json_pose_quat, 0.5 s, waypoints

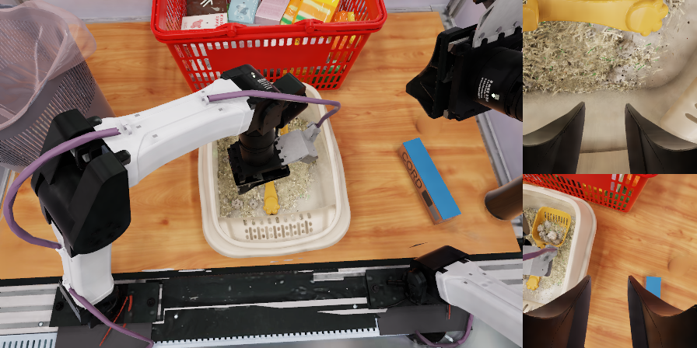R 241 -230 351, 81 26 -52, 31 -95 0, 31. L 216 31 86, -12 -4 -99, -97 -21 12, 39. Camera -34 5 717, 38 -2 -92, -5 -100 0
{"right": {"position": [0.241, -0.230, 0.351], "rotation": [0.075, -0.861, -0.138, -0.484], "gripper": 0.031}, "left": {"position": [0.216, 0.031, 0.086], "rotation": [0.053, 0.776, -0.627, -0.031], "gripper": 0.039}}

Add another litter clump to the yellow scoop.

{"left": {"position": [0.189, 0.039, 0.078], "rotation": [0.062, 0.786, -0.612, -0.060], "gripper": 0.040}}
